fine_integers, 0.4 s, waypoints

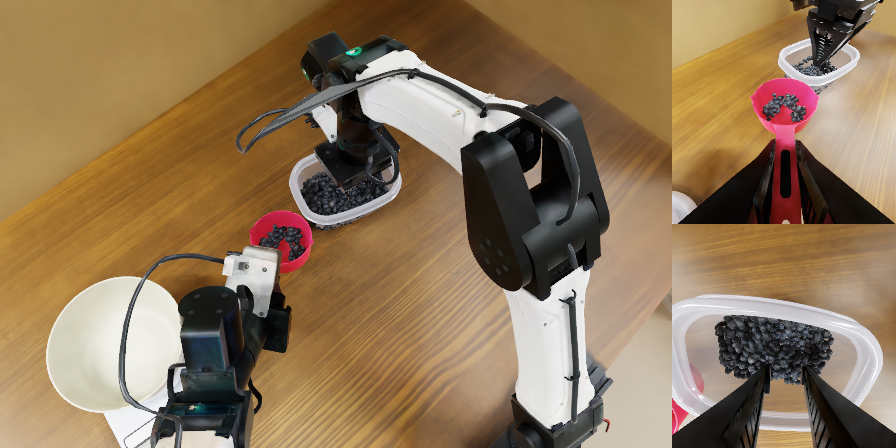R 419 -331 67, 6 -2 -100, -16 -99 1, 28. L 374 -128 84, 48 -67 -56, -81 -58 0, 19. Camera 145 -44 745, 32 -29 -90, -68 -74 0
41926,-33052,6697,31180,-2581,890,2795,37427,-12781,8419,21825,-11199,11536,1864

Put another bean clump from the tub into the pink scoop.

41589,-32944,3000,31395,-2529,-405,2782,37421,-12775,8403,21851,-11175,11571,0
